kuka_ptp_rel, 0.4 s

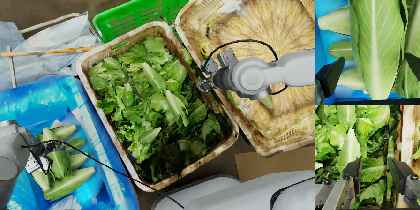R joints -129 -46 88 123 150 -17 54, 441 -87 536, 35 12 -93, 25 -97 -3, 39. L joints 120 45 -20 -81 41 -33 -10, 389 539 380, 3 -1 -100, -18 98 -1, 84. Camera 155 176 1378, 29 -9 -95, -30 -95 0

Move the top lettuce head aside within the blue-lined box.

R: GRIP(39.7)
L: PTP_REL {A1 6.53, A2 1.58, A3 -1.14, A4 2.85, A5 -1.97, A6 2.98, A7 -1.25}
L: GRIP(84.2)
